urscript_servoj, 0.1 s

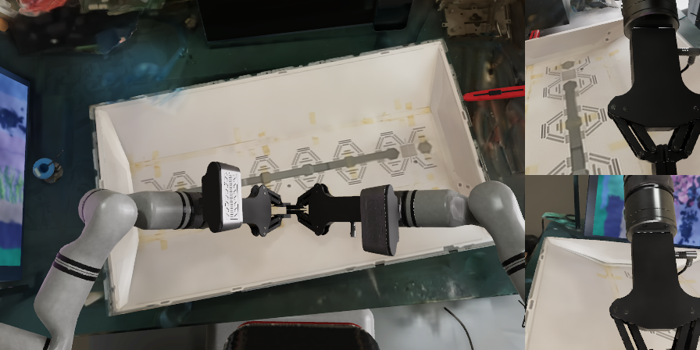R joints 14 107 -108 -73 -85 -63 75, 279 1 76, 8 86 -50, 99 0 16, 1. L joints -13 -109 106 87 107 67 -102, 279 17 67, 11 -74 -67, -99 0 -16, 13. Camera 152 14 867, 24 5 -97, 0 -100 -5
servoj([0.2531, 1.8663, -1.8858, -1.2682, -1.4886, -1.1078, 1.3174]) # right
rq_move(250) # right
servoj([-0.2194, -1.9029, 1.8491, 1.5247, 1.8618, 1.1696, -1.7803]) # left
rq_move(204) # left

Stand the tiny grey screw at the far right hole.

servoj([0.2531, 1.8663, -1.8862, -1.2682, -1.4885, -1.1087, 1.3174]) # right
rq_move(255) # right
servoj([-0.2150, -1.8866, 1.8375, 1.5189, 1.8389, 1.1769, -1.7582]) # left
rq_move(203) # left
